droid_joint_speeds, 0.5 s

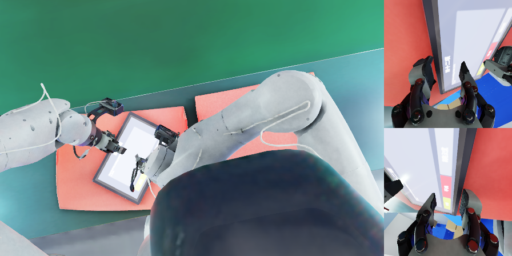R joints -168 101 143 -99 144 13 -37, 224 155 43, 8 32 -94, -58 -76 -31, 47. L joints 149 56 -107 -99 -34 -19 -31, 312 243 47, -21 -28 -94, -56 -75 35, 47. Camera 188 27 958, 15 -3 -99, -19 -98 0

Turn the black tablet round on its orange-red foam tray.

[0.00, 0.11, -0.01, -0.02, 0.34, -0.40, -0.12, 0.63, 0.06, 0.17, -0.08, 0.13, 0.20, -0.22, -0.06, 0.63]
